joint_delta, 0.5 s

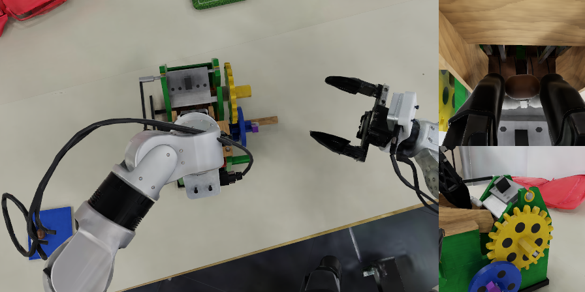R joints -52 -90 71 5 105 -37 57, 317 -174 207, 55 83 10, 84 -55 -1, 81. L joints -116 38 -83 24 19 -43 -67, 355 11 169, 44 -7 -89, 15 99 0, 18. Camera 149 32 835, 24 -7 -97, -27 -96 0

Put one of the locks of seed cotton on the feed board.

R500500500500500500500501 L529474487533550501544498
